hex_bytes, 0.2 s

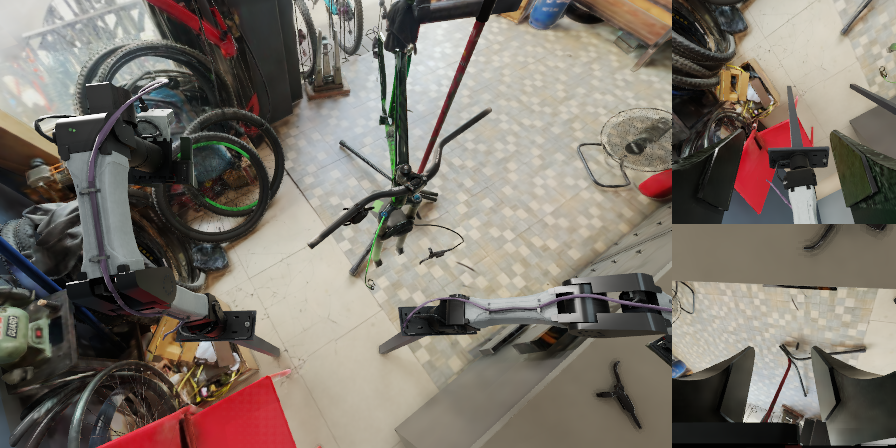R 800 759 76, 45 89 -5, -80 38 -46, 58. L -367 584 406, 1 89 46, 100 -1 0, 87. Camera 1908, 1 89 46, 100 -1 0

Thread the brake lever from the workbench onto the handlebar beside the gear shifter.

8B887C8AF7DD81D89058C800800800800800800000
